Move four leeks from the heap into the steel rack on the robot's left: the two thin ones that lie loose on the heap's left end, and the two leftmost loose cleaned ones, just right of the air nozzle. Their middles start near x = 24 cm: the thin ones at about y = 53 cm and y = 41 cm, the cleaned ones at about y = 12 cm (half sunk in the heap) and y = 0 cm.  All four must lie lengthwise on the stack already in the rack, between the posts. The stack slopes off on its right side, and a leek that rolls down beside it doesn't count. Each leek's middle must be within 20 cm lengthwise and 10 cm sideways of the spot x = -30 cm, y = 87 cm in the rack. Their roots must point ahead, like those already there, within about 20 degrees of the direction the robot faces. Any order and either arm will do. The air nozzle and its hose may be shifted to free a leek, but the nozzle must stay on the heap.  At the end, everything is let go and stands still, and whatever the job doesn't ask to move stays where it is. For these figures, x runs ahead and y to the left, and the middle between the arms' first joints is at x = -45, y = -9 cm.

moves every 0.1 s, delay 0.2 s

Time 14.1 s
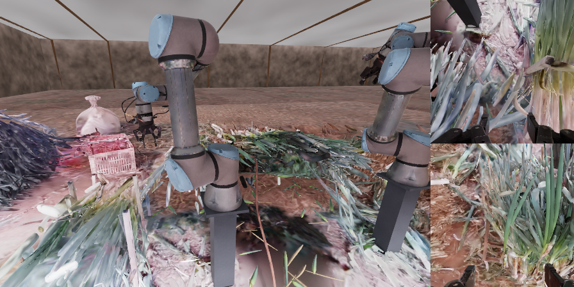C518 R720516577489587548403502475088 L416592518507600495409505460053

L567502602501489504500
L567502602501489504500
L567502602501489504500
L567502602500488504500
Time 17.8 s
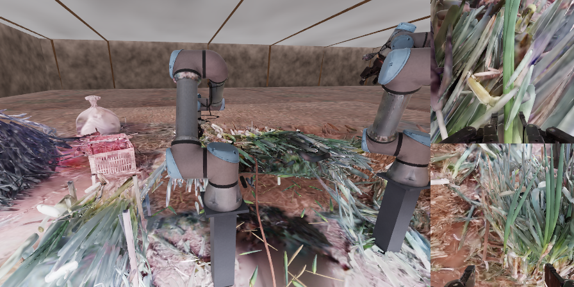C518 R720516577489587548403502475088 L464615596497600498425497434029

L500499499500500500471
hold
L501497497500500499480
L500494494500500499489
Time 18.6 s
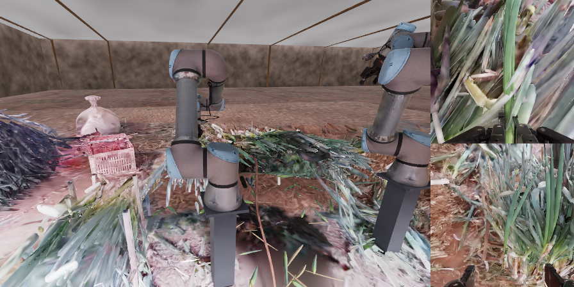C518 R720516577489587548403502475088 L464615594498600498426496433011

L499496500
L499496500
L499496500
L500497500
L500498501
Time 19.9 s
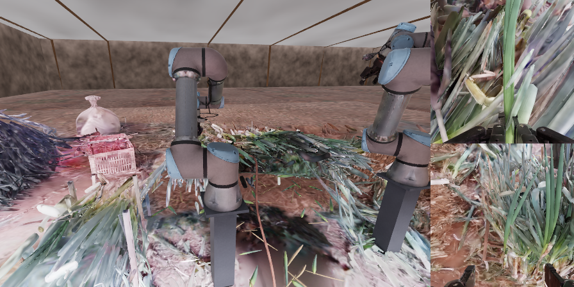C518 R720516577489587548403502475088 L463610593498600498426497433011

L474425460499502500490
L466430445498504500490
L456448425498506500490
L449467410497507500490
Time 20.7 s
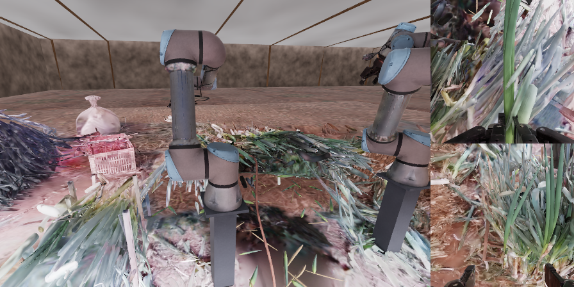C518 R720516577489587548403502475088 L448582569498600496422496438011

L440503390497508499490
L440503390497508499490
L440504390497508499490
L440504390497508499490
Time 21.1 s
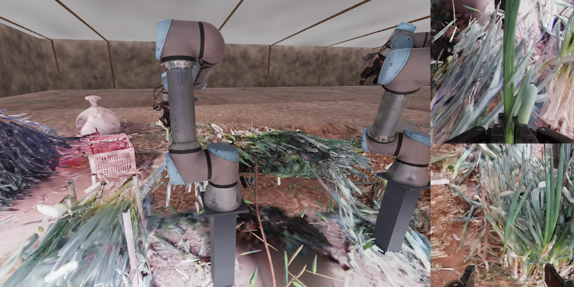C518 R720516577489587548403502475088 L434582543499600494418496443011

L440504390497508499490
L440504390497508499490
L441503390497508499490
L441503389496508499490
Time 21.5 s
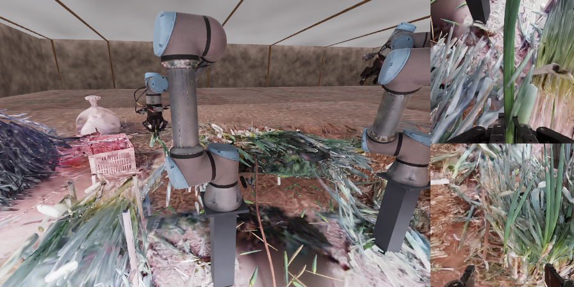C518 R720516577489587548403502475088 L419582516499600492414495449011

L441503389496508499490
L441504389496508499490
L441506389497508499490
L441508389497508499490
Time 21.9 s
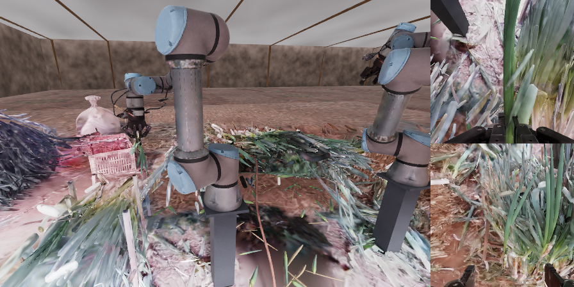C518 R720516577489587548403502475088 L405582490499599489411494455011

L442519392497508499490
L443528395497509499490
L451546411497507499490
L460561427498505499490
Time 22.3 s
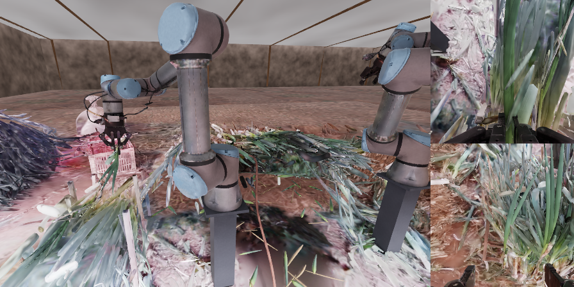C518 R720516577489587548403502475088 L391584464499599487408494461011

L473577450498503499490
L485589468
L493589482
L498585490
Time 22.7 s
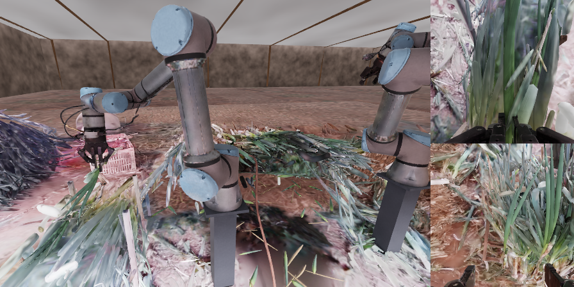C518 R720516577489587548403502475088 L380597445499599485406494466011

L501571494
L502558497
L502545498
L502536498
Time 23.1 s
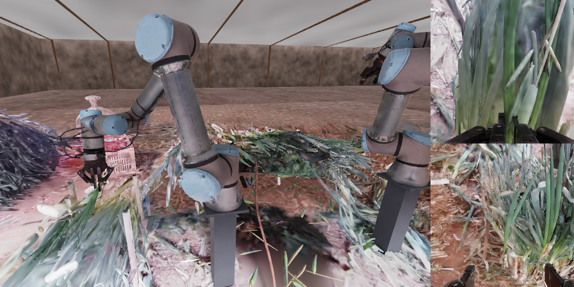C518 R720516577489587548403502475088 L378616442499599485406494466011

L502525498
L502517498
L502511499
L502507499
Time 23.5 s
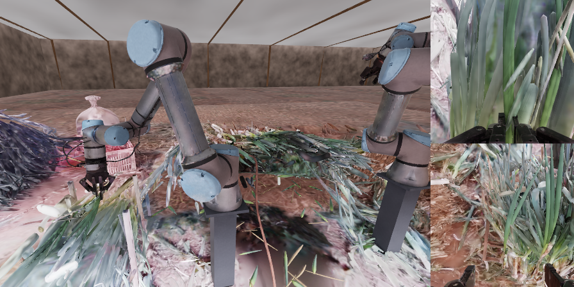C518 R720516577489587548403502475088 L379625442499599485406494467011

L502504499
L501502499
hold
hold
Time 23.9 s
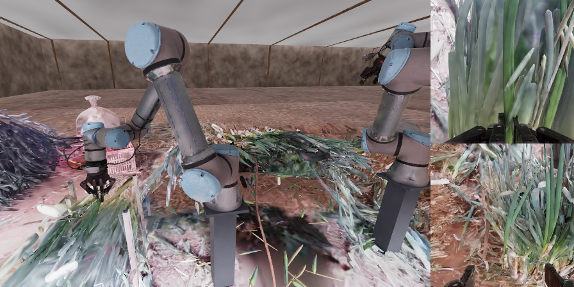C518 R720516577489587548403502475088 L379627442499599484406494467010

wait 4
L499498501
L499498501
hold
hold
hold
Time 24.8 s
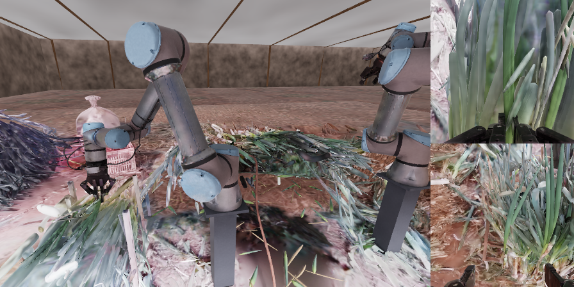C518 R720516577489587548403502475088 L379627442500599484406494466010

L500500500501500500518
L500500500501500500518
L500500500500500500518
L500500500500500500518
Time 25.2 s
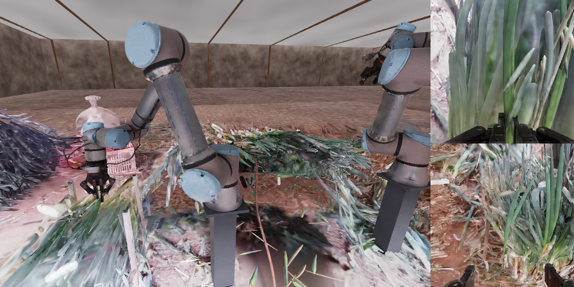C518 R720516577489587548403502475088 L379627442500599484406494467010

L500500500500500500513
hold
hold
L501493501
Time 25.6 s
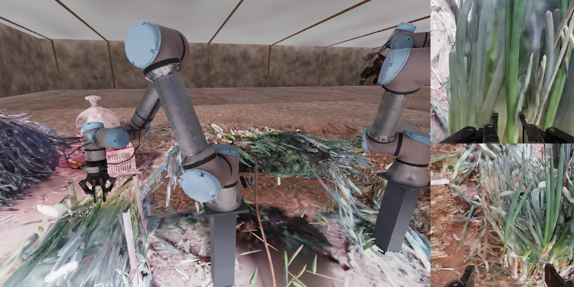C518 R720516577489587548403502475088 L379627442500599485406494466028

L501487501
L502468504
L503450507
L509433514
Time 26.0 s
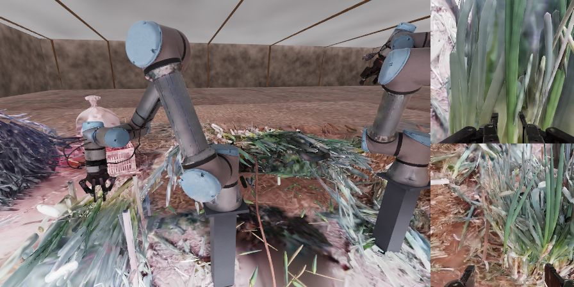C518 R720516577489587548403502475088 L379626442500599485406494466028

L514422520
L527421532500500500524
L538423543501501500524
L554438557501501500524
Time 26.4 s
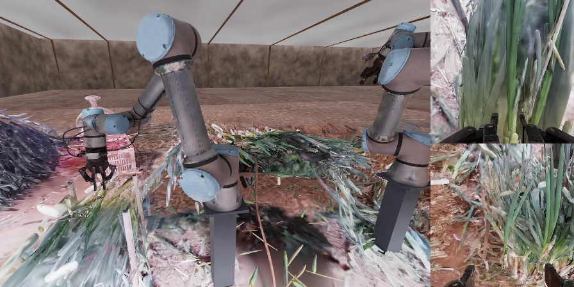C518 R720516577489587548403502475088 L381611445499599485406494466028

L566453568502501500524
L576471576502501500513
L582485580
L585494582
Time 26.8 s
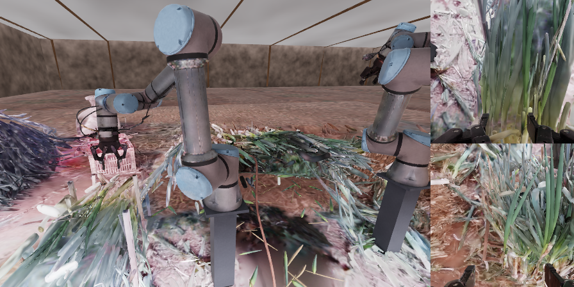C518 R720516577489587548403502475088 L391595458499599486406494467053

L587499583501501500500
L588501583
L588502583502501500500
L588503583
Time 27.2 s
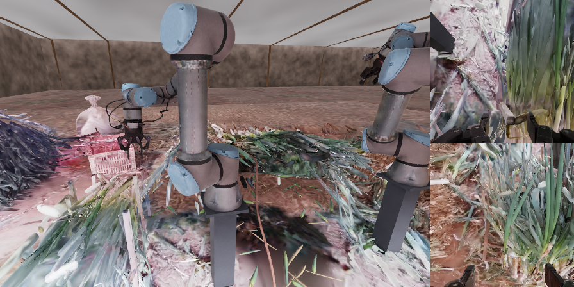C518 R720516577489587548403502475088 L411592478499599487406495468053

L588503583
L588503583502500499500
L588503583
L588503583502501499500
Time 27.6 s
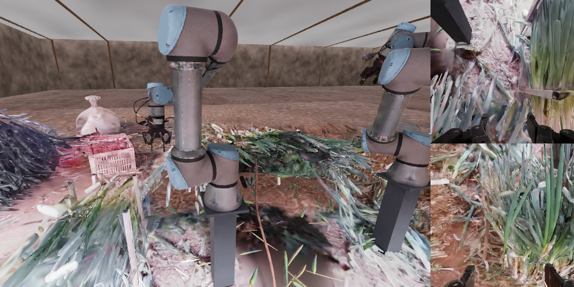C518 R720516577489587548403502475088 L431593499498599489405495468053

L588503585
L588502586
L588503586502501500500
L588503585
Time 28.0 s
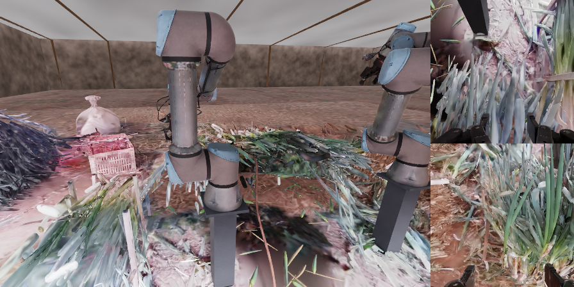C518 R720516577489587548403502475088 L452593520499600491405496469053

L588503585
L588503585502501500500
L588503586
L588503586
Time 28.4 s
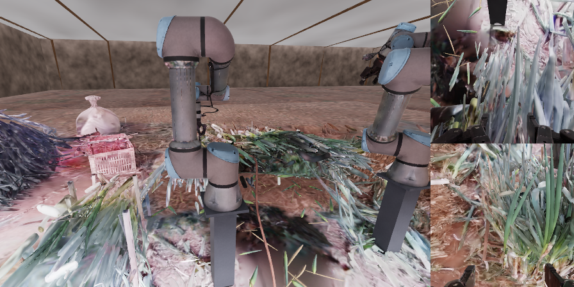C518 R720516577489587548403502475088 L472594541499600492405496469053

L588503586502501500500
L587503585
L587503585502501500500
L587503585
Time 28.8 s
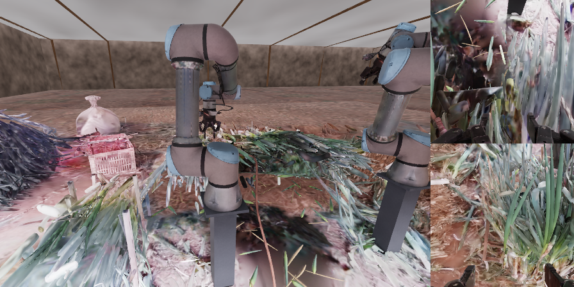C518 R720516577489587548403502475088 L492594562499600494405497470053

L588504585
L588504585502500500500
L588504584
L587504584502501500500
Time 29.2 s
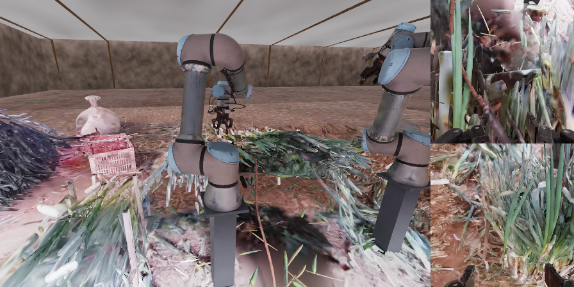C518 R720516577489587548403502475088 L513594583499600496405497470053

L587504584
L586504584
L586504584502501501500
L580504577
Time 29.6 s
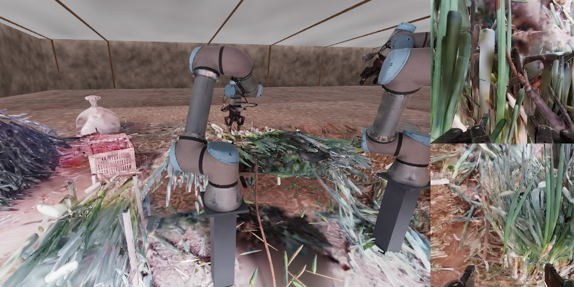C518 R720516577489587548403502475088 L533595605499600497404498471053

L573505571
L558504555
L544504542
L528504526
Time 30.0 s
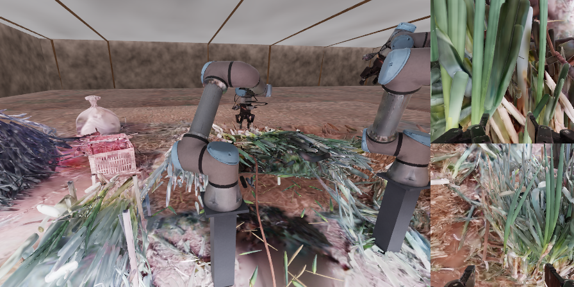C518 R720516577489587548403502475088 L553595624498600499404498471052

L517503515
L509503507
L504503503
L502503501
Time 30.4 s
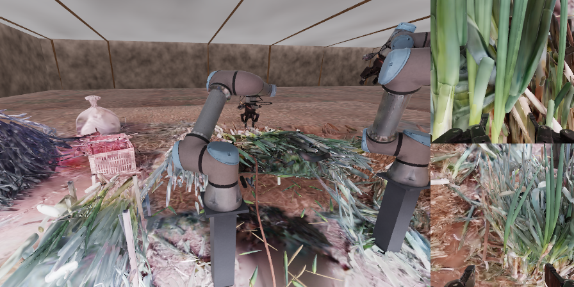C518 R720516577489587548403502475088 L561595632498600499404498471052

L501502500
L501502500
hold
hold
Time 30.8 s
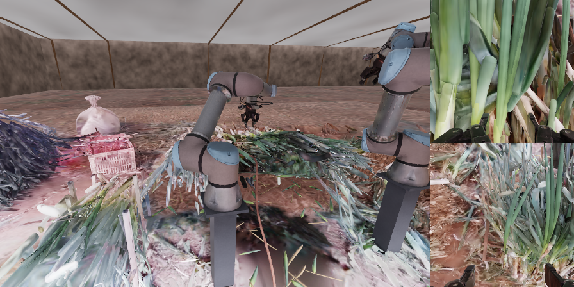C518 R720516577489587548403502475088 L561596633498600499404498471052

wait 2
L500506499501501499490
L501512498501502498490
L502528497501505497490
L503540495502507495490
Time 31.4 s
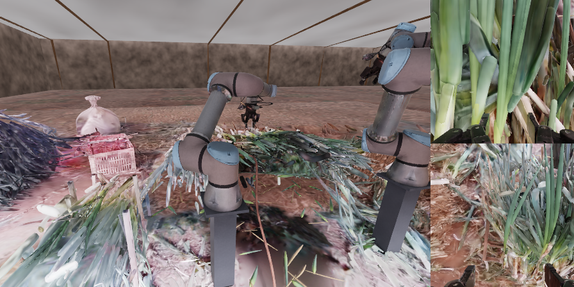C518 R720516577489587548403502475088 L562597633498600499404498471052

L503545495502507495500
L503546496502507495500
L502539497501505496500
L501534498500504497500
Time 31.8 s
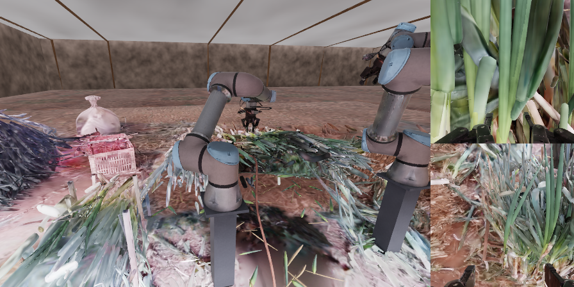C518 R720516577489587548403502475088 L563605632501600500403501476042

L500529498
L500525499
L499517499
L499512499
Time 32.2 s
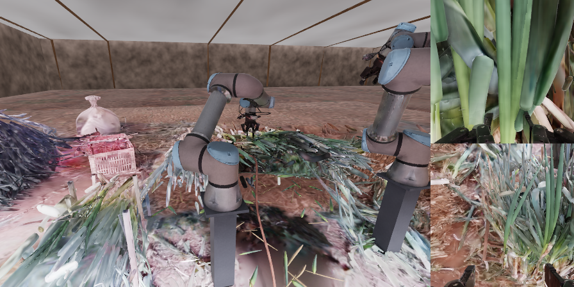C518 R720516577489587548403502475088 L563614631504600501402504480042

L499507500
L499504500
L499502500500500500460
L499501500500500500460
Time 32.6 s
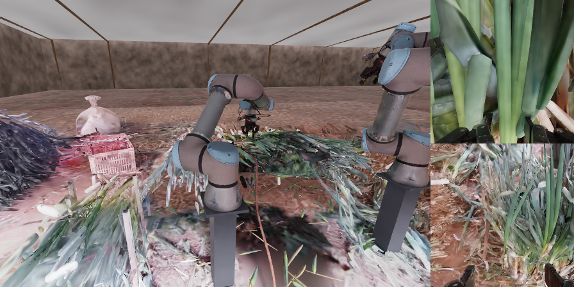C518 R720516577489587548403502475088 L563617631504600500402504480042

L499501500500500500460
hold
L500501499500500500468
L500500499500500500469
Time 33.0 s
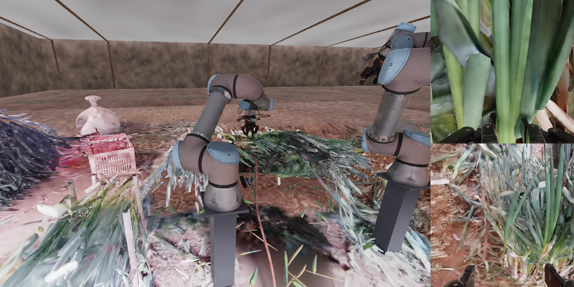C518 R720516577489587548403502475088 L563617631504600500402504480032

L500500499500500500469
L500500500500500500469
hold
hold
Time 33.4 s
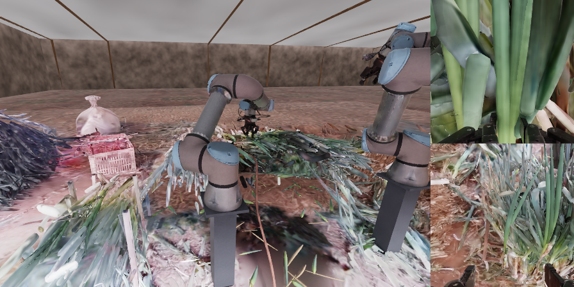C518 R720516577489587548403502475088 L563617631504600500402504480031

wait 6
L500492499
L499485498
L497463496
L494442494
L485422491
L476409487
L455412478
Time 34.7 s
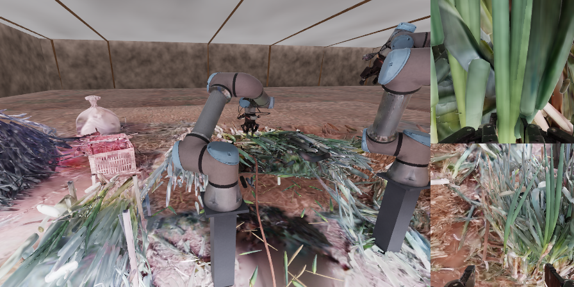C518 R720516577489587548403502475088 L562611630504600500402504480031

L436419470
L413439461
L396458454
L385474450
